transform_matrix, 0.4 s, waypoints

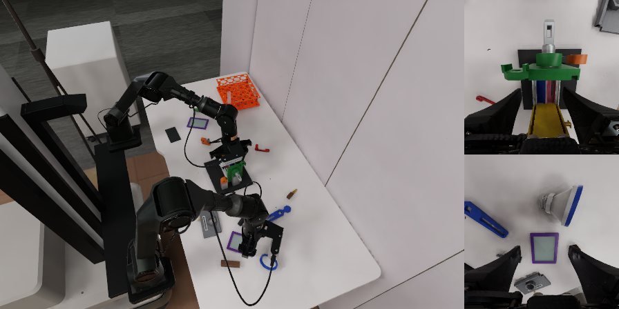R 323 -314 54, 0 0 -100, -62 -78 -1, 88. L 373 -5 79, 3 -13 -99, -100 -3 -2, 75. Camera 134 -627 959, 22 58 -78, 93 -36 0
right matrix: 0.781 -0.624 0.004 0.323 -0.624 -0.781 0.003 -0.314 0.002 -0.005 -1.000 0.054; gripper: 0.088
left matrix: 0.027 -0.999 0.027 0.373 -0.991 -0.030 -0.133 -0.005 0.134 -0.023 -0.991 0.079; gripper: 0.075

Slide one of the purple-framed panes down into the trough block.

right matrix: 0.782 -0.623 0.001 0.322 -0.623 -0.782 0.000 -0.315 0.000 -0.001 -1.000 0.011; gripper: 0.089
left matrix: 0.027 -0.999 0.028 0.373 -0.991 -0.030 -0.133 -0.005 0.134 -0.024 -0.991 0.079
